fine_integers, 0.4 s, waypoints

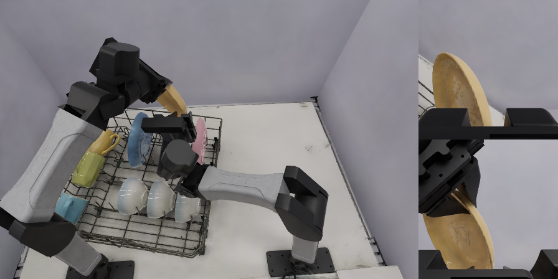R 353 27 312, 98 -14 14, -16 -98 13, 40. L 395 60 393, 86 -25 -43, 18 -64 74, 9. Camera -105 -21 844, 57 -3 -82, -6 -100 0
35271,2678,31229,19421,-108,22073,3968,39469,6044,39330,21029,7491,11367,891

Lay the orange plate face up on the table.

36770,2183,31424,19497,-122,21995,4002,39469,6044,39330,21029,7491,11367,0
